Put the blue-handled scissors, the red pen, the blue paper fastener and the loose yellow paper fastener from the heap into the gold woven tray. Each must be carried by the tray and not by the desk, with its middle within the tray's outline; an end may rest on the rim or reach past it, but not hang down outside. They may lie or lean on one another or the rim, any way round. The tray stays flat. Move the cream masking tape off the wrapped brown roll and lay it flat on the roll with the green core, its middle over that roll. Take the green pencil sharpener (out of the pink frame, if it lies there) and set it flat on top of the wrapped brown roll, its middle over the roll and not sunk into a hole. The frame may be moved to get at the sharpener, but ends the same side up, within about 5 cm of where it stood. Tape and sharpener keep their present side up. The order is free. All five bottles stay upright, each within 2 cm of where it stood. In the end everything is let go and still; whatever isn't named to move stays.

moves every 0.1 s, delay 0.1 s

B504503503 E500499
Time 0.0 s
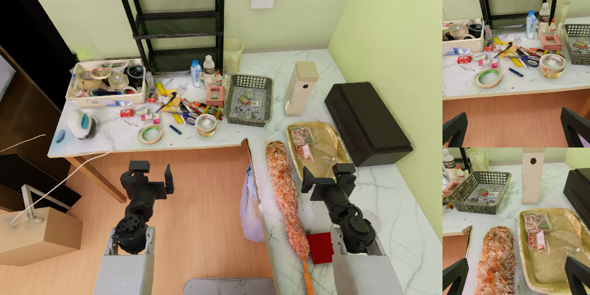C558 R577651325500533594600501499089e570644166 L452649326498533594600503501089e459644167 E500558

B507506506
B511510509
B514512510
B515513510
B515513510
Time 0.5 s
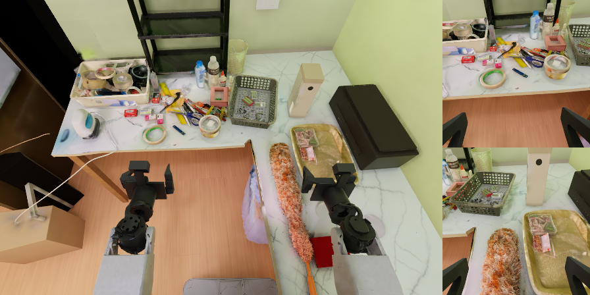C558 R573649326499533594600501501089e568642166 L448648326497533594600503502090e457642166 E500558

B515513510
B515513510
B515513510
B515513510
B515513510
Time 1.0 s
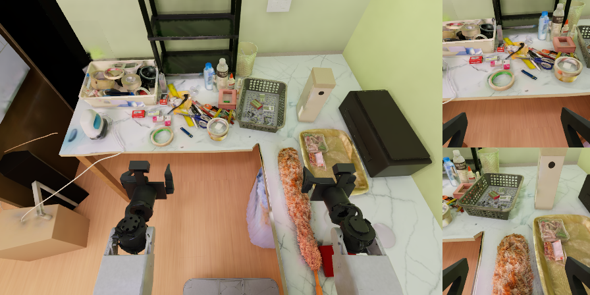C558 R572648329498533594600501502089e569640169 L447646327496533594600503503090e458641167 E500558

B515513510
B515513510
B515513510
B515513510
B515513510
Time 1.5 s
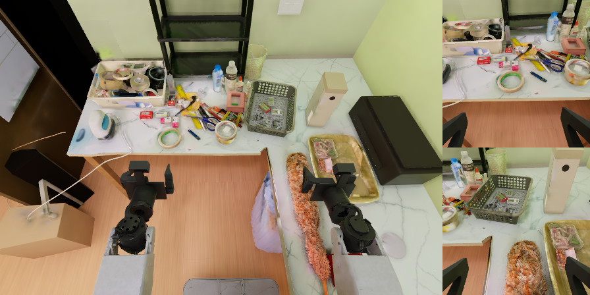C558 R571646323499533594600501501089e566639163 L445645322496533594600503503090e455639163 E500558

B515513510
B515513510
B515513510
B515513510
B515513510
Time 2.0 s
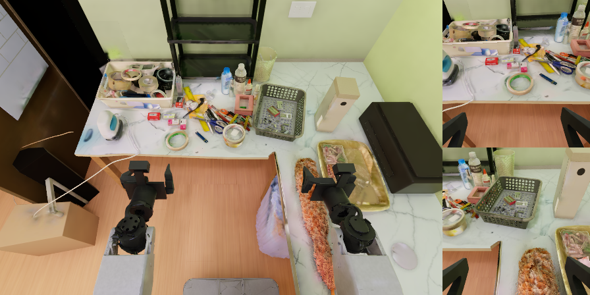C559 R573651325499533594600501501089e568644166 L447650325496533594600503503090e457644165 E500558

B516513510
B516513510
B516513510
B515513510
B515513510
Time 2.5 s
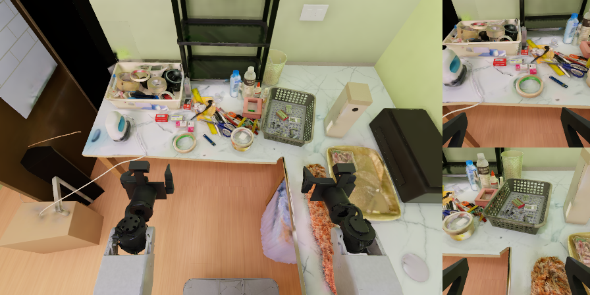C558 R574648327500533594600501500089e568641167 L449646327497533594600503502090e457641168 E500558

B515513510
B515513510
B515513510
B515513510
B515513510
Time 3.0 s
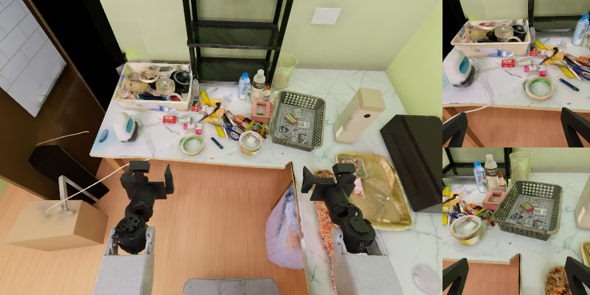C559 R575650325500533594600501500089e569643165 L450649325498533594600503501090e458643166 E500558

B515513510
B515512510
B515512510
B515512510
B515513510
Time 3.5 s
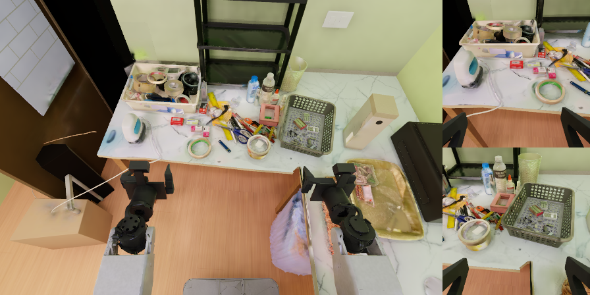C558 R577650326500533594600501500089e570643166 L451649326498533594600503501090e459643167 E500558

B515513510
B516513510
B516513510
B516513510
B515513510
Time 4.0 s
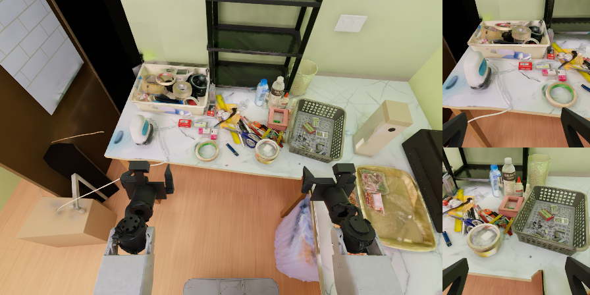C558 R578644330497533594600501502089e576636170 L452642327495533594600503504090e465637168 E500558

B515513510
B515513510
B515513510
B515513510
B515513510
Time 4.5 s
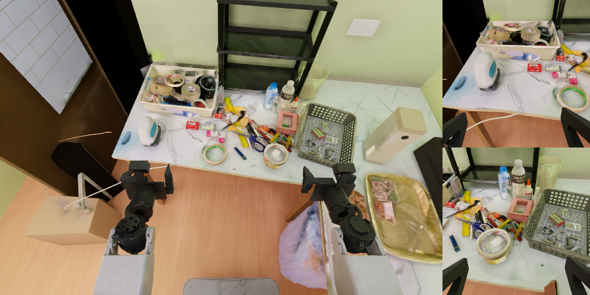C558 R575648328499533594600501501089e570640169 L450646328497533594600503502090e459641168 E500558

B515513510
B515512510
B515512510
B516512510
B516513510
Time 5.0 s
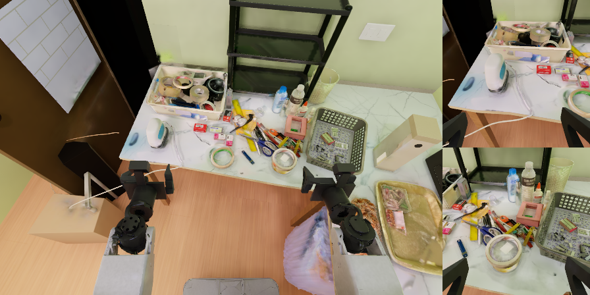C558 R574650325501533594600501499089e566643165 L448648326498533594600503501090e455643167 E500558

B516513510
B515513510
B515513510
B515513510
B515513510
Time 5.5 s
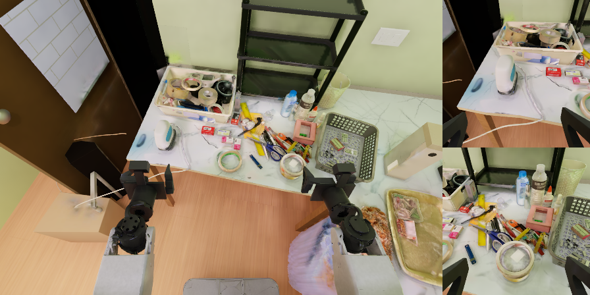C558 R574650327499533594600501501089e569643167 L449648326497533594600503502090e458643167 E500558

B515513510
B515513510
B515512510
B515512510
B516512510
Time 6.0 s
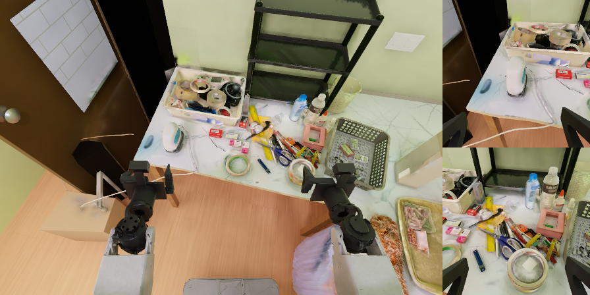C558 R572651325499533594600501500089e567644165 L447649325497533594600503502090e456644165 E500558

B516513510
B516513510
B515513510
B515513510
B515513510
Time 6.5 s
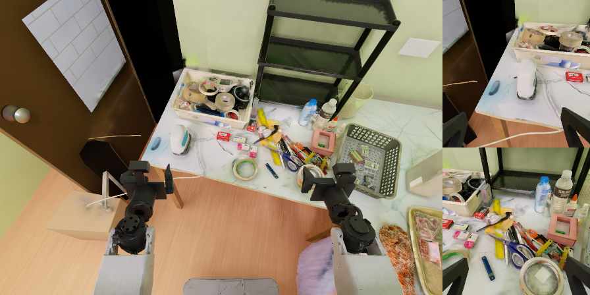C557 R575648325499533594600501501089e570641165 L450646325497533594600503502090e459641165 E500558

B515513510
B516513510
B516512510
B516512510
B515512510
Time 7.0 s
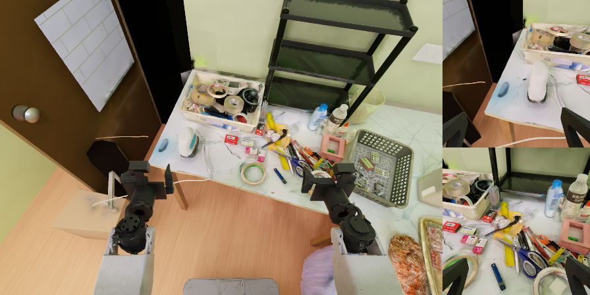C558 R576649325498533594600501502089e573642165 L451648323496533594600503503090e462642164 E500558

B515513510
B515513510
B515513510
B515513510
B515512510
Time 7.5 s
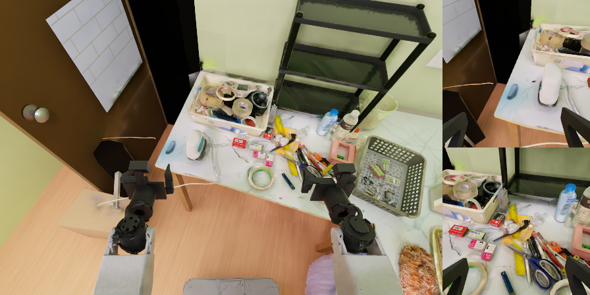C557 R574648330498533594600501502089e571641171 L449647328495533594600503504090e460641169 E500558

B515512510
B516512510
B516513510
B516513510
B512510507
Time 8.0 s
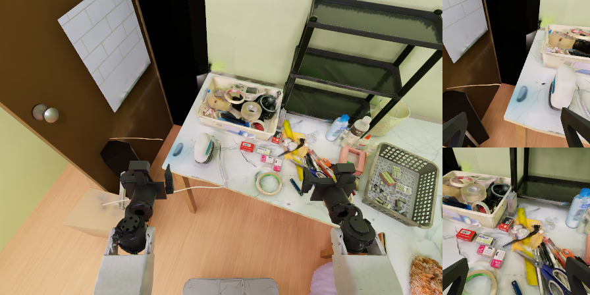C558 R574648326499533594600501501089e569641166 L448647326497533594600503502090e458641166 E500558

B508506503
B504503501
hold
hold
hold
R508510495495497500460
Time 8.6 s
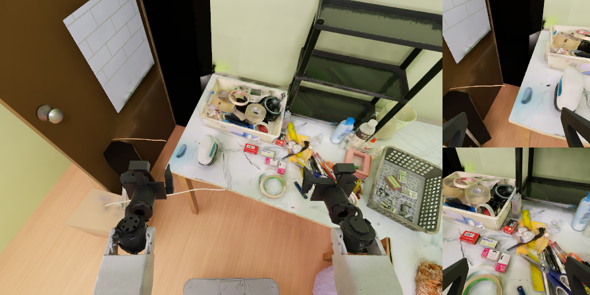C558 R575653325500533594600501499089e570645166 L449651327498533594600503501090e457646167 E500558

R516520491490494499460
R524525488488493498461
R525526488489493497482
R521527487488493498500
R521527487488493498500
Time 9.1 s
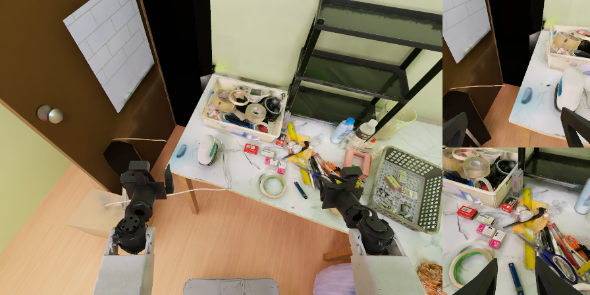C558 R582662321491548588600501510035e579644165 L449651327498533594600503501090e457646167 E500558

R522526488488493498500
R523526488488493497500
R523526488488493496500
R523526487489492496500
R524526487488492496500
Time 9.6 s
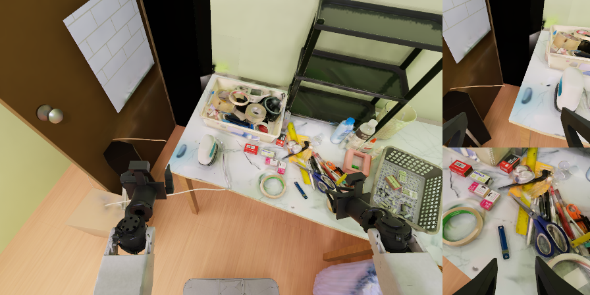C558 R592675315483565574598501522035e596641166 L449651327498533594600503501090e457646167 E500558

R523525487488493496500
R520521490491494496500
R515518494493496497500e531488506
R511516495494497497500e525490506
R509513496496497497500
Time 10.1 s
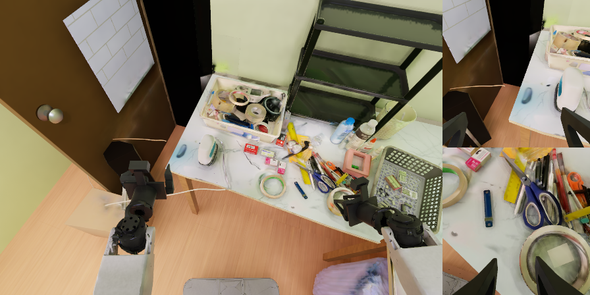C558 R601686310480576561595500531035e612636168 L449651327498533594600503501090e457646167 E500558

R507510498497497498500
R504510497497498499500
R503508498497498499500
R505506499
R505507499498499499500
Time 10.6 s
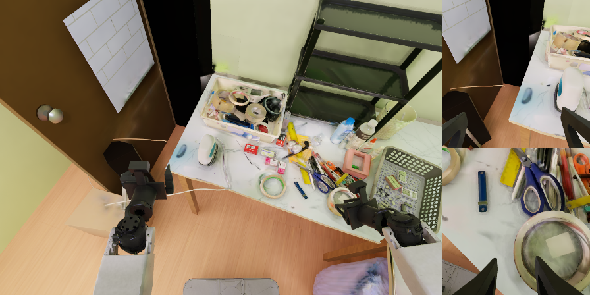C558 R604691308480580556594499535035e618634170 L449651327498533594600503501090e457646167 E500558

R504507499498499499500e513494505
R502504500e513494504
R503501501
R502500500
hold
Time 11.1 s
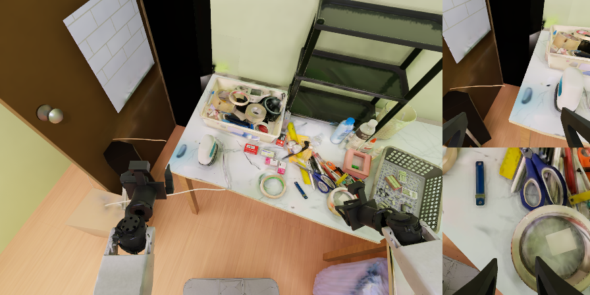C558 R605693308480582554593499536035e622632171 L450651327498533594600503501090e457646167 E500558

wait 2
R498506504
R495510507
R496510510
R495507507
R499506505e505500507
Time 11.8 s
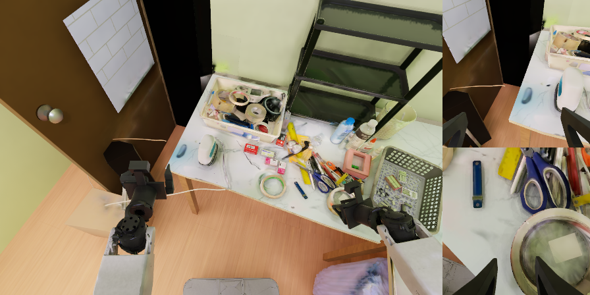C558 R604696310480582554593499536035e621633173 L449651327498533594600503501090e457646167 E500558

R500507504e506498506
R499508503
R501506504
R500506504
R500504503
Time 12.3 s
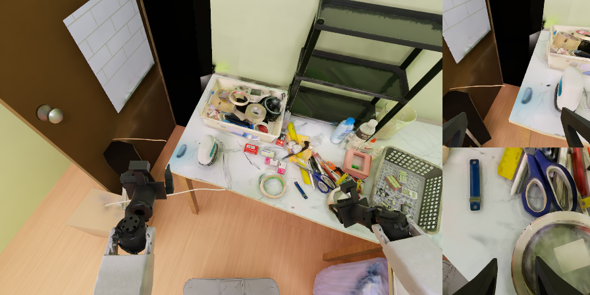C558 R603700311480582554593499536035e621634175 L450651327498533594600503501090e457646167 E500558

R500502501
hold
hold
hold
R500500501500499500465
R500500501500499500465
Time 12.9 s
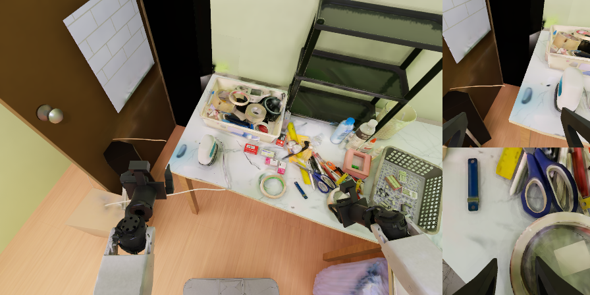C558 R603700311480582554593500536028e621634176 L450651327498533594600503501090e457646167 E500558

R500500501500500500480
R500501500500500500490
R500501500500500500490
R500500500500500500490
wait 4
R498488500499499500490
R497475500
R485475503500494500490
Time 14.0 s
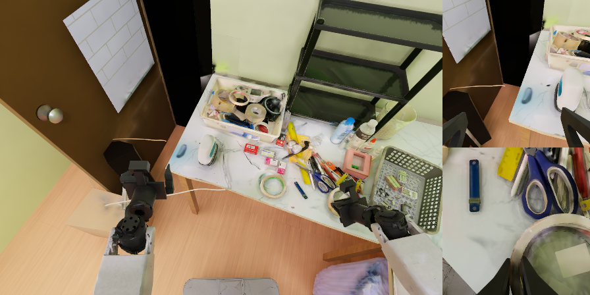C558 R602698312479582553593500537011e622634177 L450651327498533594600503501090e457646167 E500558

R476483506501489500490
R473492507501487500490
R470496508501487500490
R471495511501487500490e519494525
R470496511501487500490e519494528
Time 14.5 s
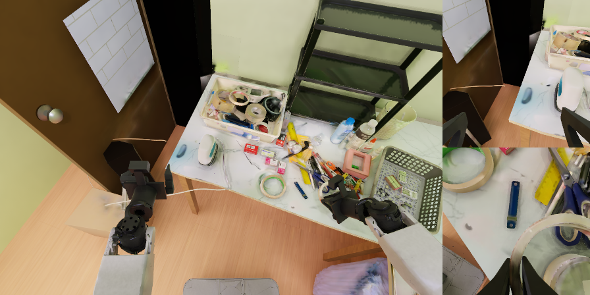C558 R587693313468582547583501555011e629631183 L450651327498533594600503501090e457646167 E500558

R473495512501487499490
R474496511501488499490
R472496513502488499490
R470498511501487500490
R471499511501487500490
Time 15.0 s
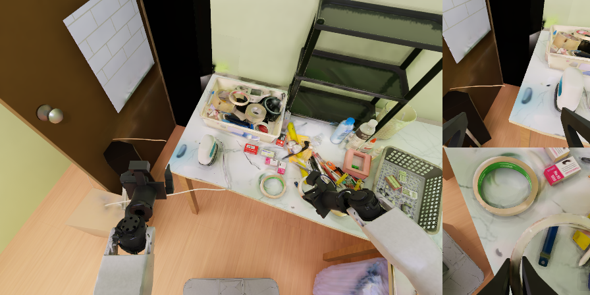C558 R573693316459582540570501571011e634630195 L450651327498533594600503501090e457646167 E500558

R473498513501488500490
R471498514502487500490
R471499513501487500490
R476498512501490500490
R489497510501495500490
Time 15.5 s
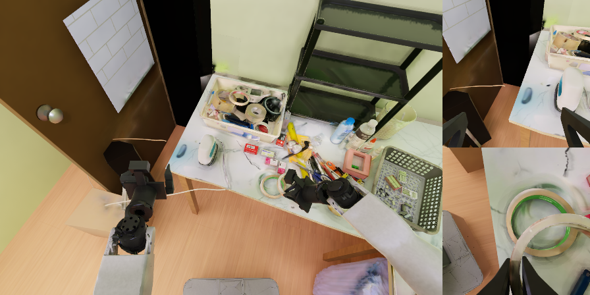C558 R557695319451582529552501585011e634632208 L450651327498533594600503501090e457646167 E500558

R490501507501496500490
R489505505501496500490
R488507503500496500490
R488504503500496501490
R491502504501497501490
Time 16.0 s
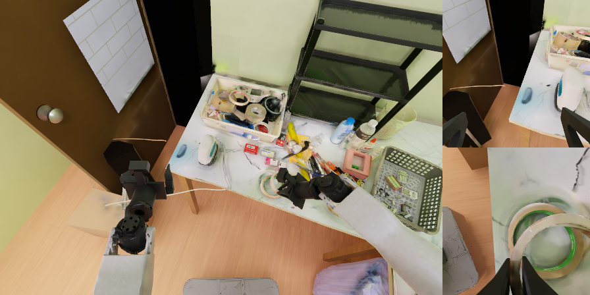C558 R551697321449582525545500590011e632633214 L450651327498533594600503501090e457646167 E500558

R494502504501497500490
R493503503
R492503502500497501490
R492503502500497501490
R496501502
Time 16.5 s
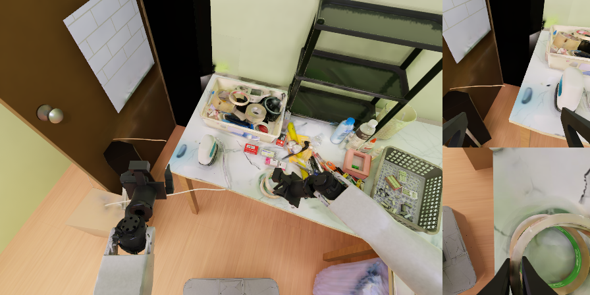C558 R549698322447582523540500591011e631634217 L450651327498533594600503501090e457646167 E500558

R498499503
R499499501
hold
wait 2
R498505498
R498509496
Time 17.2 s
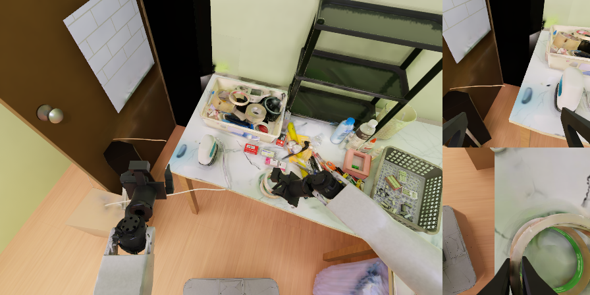C558 R548698323447582523540500592011e630634218 L450651327498533594600503501090e457646167 E500558

R498510495
R498506496
R498507497
R497507500
R497508501
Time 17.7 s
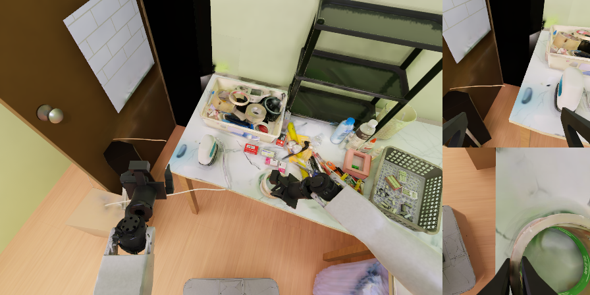C558 R548701322447582523540499592011e629635217 L450651327498533594600503501090e457646167 E500558

R496508500
R497506500
R499502501
hold
hold
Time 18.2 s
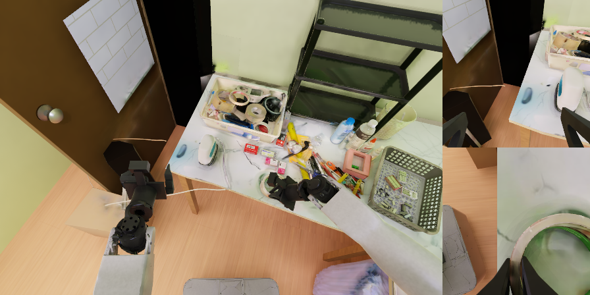C558 R547704322447582523540500592011e628636217 L450651327498533594600503501090e457646167 E500558

hold
R500500501501500500540
R500500501501500500540
R500500500500500500533
R500500499500500500513
hold
